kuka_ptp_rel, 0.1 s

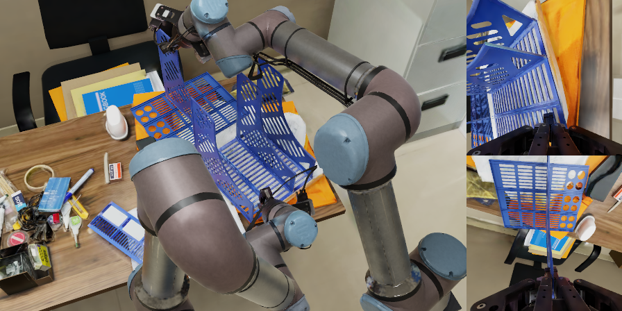R joints 109 -58 68 -136 -89 1, 754 103 319, 56 20 -80, -33 94 1, 4. L joints 6 -80 146 -162 -49 190, 345 -13 52, 67 0 -75, -75 0 -67, 0. Camera -295 308 1291, 55 -20 -81, -34 -94 0

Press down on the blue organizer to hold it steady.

R: PTP_REL {A1 0.00, A2 -0.05, A3 0.11, A4 -0.05, A5 -0.01, A6 0.00}
R: GRIP(0.0)
L: PTP_REL {A1 0.00, A2 0.25, A3 0.03, A4 -0.27, A5 0.00, A6 -0.01}
L: GRIP(0.0)
